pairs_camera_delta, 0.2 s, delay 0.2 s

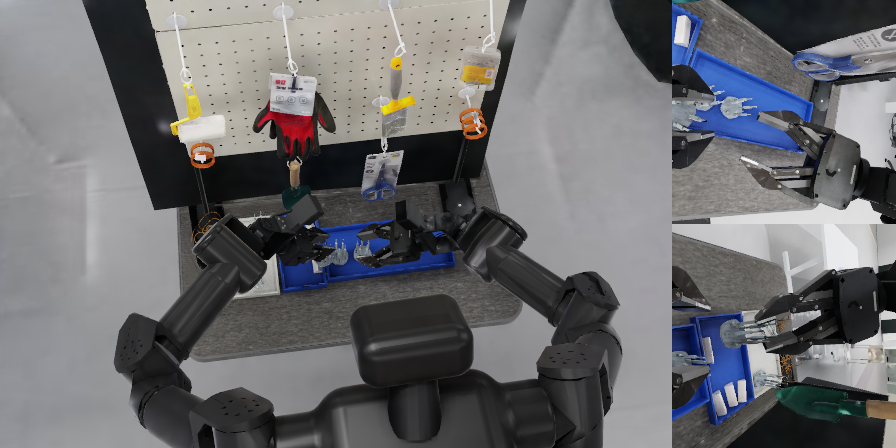R 59 51 1797, -88 18 43, 4 -88 46, 50. L -25 44 1773, 65 8 76, 40 82 -42, 27. Camera 1761, 0 -46 -89

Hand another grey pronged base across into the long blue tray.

R: position x=-5 y=-3 z=-3 rotation rx=+0.4 ry=-1.9 rz=-3.6 grip=+1 | L: position x=+16 y=-1 z=-2 rotation rx=+0.1 ry=+1.6 rz=+3.1 grip=-27
